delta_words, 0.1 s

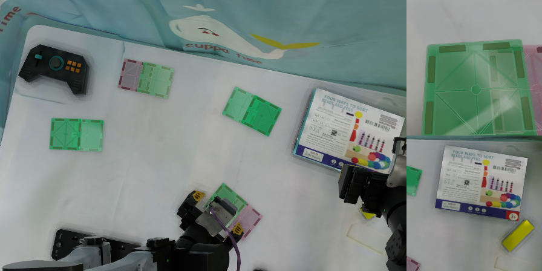R 309 784 -1, 9 89 46, 99 -2 -17, 93. L 42 1067 -84, 49 72 49, 76 -8 -64, 93. Camera 1087, 1 100 9, 100 -1 0

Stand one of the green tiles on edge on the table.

L right 2 down 6 tipaway 0
